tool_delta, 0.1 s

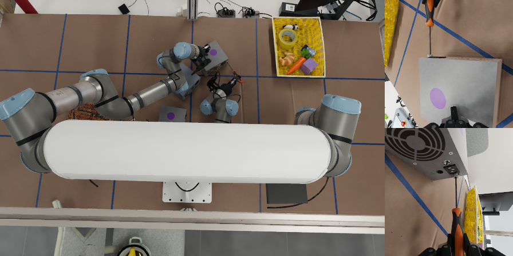R 275 1563 697, 62 36 70, 32 -93 20, 24. L 93 1527 834, 43 82 39, -70 57 -43, 0. Camera 1627, 1 97 25, 100 -1 0

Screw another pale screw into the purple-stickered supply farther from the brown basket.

R506503497518500505476 L501507503498500500500
